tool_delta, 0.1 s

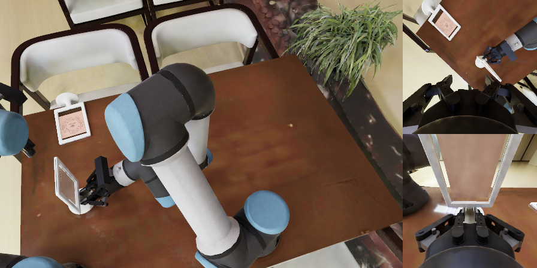R -375 923 349, -83 50 -25, -29 0 96, 23. L -473 673 388, 1 100 -2, 90 -2 -43, 85. Camera 976, 0 84 54, 100 0 0

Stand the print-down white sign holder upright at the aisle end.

R497500502500500500477
